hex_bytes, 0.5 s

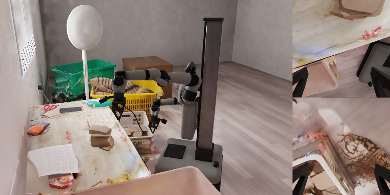R 69 1099 2194, 1 100 -4, -29 -4 -96, 89. L -152 644 1477, 0 100 -1, 3 1 100, 89. Base. Camera 859, 0 34 94, 100 0 0

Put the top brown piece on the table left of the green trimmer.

80080080080080080002280080080080080080001F92F85C762
